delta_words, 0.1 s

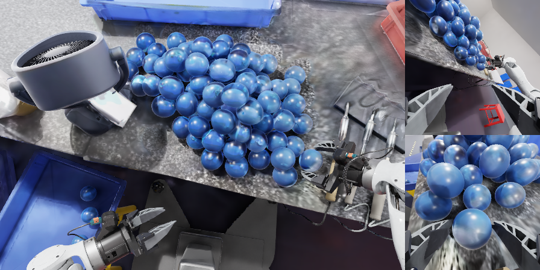R 307 741 142, -56 74 37, 55 0 83, 79. L -99 681 -14, 84 29 45, 48 -80 -37, 78. Camera 771, -1 96 28, 100 1 0

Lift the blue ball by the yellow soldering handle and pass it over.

R left 3 down 2 away 2 tipaway 0 close 26 L right 0 tipaway 0 open 1
